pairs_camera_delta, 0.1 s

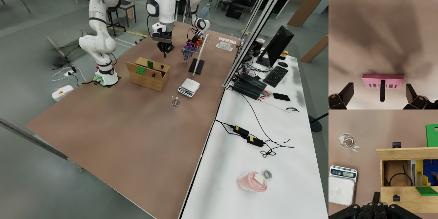R 6 -397 962, -4 60 80, -93 -31 19, 0. L 292 -749 1627, -62 70 34, 54 70 -46, 87. Camera 868, 7 -59 -81

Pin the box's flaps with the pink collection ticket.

R: position x=-32 y=+47 z=-44 rotation rx=+0.6 ry=-1.6 rz=+1.1 | L: position x=+4 y=+7 z=+6 rotation rx=+0.2 ry=+1.1 rz=-0.4 grip=-4
